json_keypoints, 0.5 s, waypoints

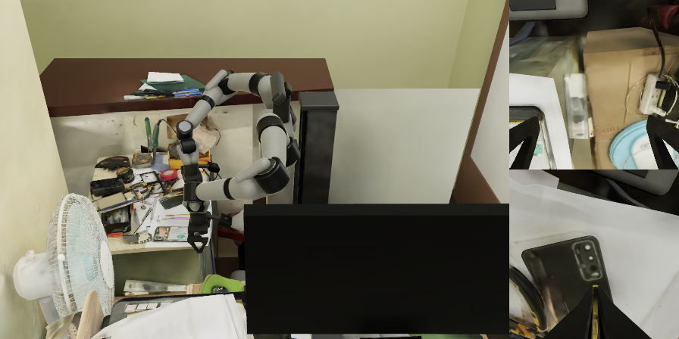R 363 -68 43, 0 -1 -100, -31 95 -1, 4. L 310 251 63, 0 1 -100, 3 100 1, 89. Base. Camera 151 1549 1245, -2 -83 -56, -100 2 0
{"right": {"points": [363.5, -66.5, 162.5, 367.1, -79.2, 42.7, 359.8, -56.4, 42.4]}, "left": {"points": [310.4, 250.7, 183.0, 311.6, 306.0, 63.3, 308.4, 196.9, 62.6]}, "base": [0.0, 0.0, 0.000]}

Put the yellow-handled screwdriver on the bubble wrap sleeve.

{"right": {"points": [330.7, -2.0, 166.2, 333.3, -13.7, 46.4, 330.7, 6.1, 46.1]}, "left": {"points": [310.4, 250.6, 182.9, 311.5, 306.1, 63.3, 308.3, 197.0, 62.5]}}
